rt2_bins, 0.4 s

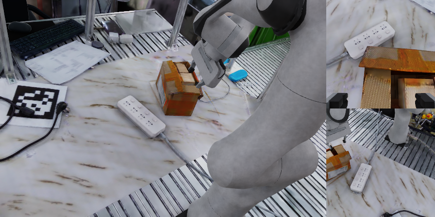R 425 -235 189, 13 32 -94, 92 -38 -1, 76. Camera -90 470 815, 47 -54 -69, -56 -79 24

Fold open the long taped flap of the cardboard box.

0 125 139 104 143 121 128 0
